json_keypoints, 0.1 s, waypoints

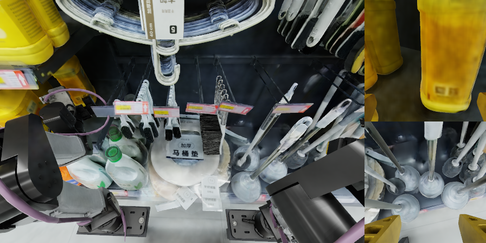R 158 -430 479, 61 -13 -78, -22 -98 -1, 55. L 338 438 478, 85 53 -5, 53 -85 1, 94. Camera -58 6 862, 63 3 -77, 3 -100 -1
{"right": {"points": [84.7, -414.8, 572.5, 166.4, -393.8, 479.3, 150.1, -467.1, 478.8]}, "left": {"points": [237.0, 373.7, 484.6, 368.9, 389.2, 479.0, 307.9, 486.0, 477.9]}}

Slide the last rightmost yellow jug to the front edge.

{"right": {"points": [84.3, -416.1, 572.3, 166.5, -393.8, 479.7, 150.5, -467.7, 478.5]}, "left": {"points": [242.2, 369.1, 488.9, 375.2, 368.6, 487.2, 326.3, 472.0, 486.8]}}
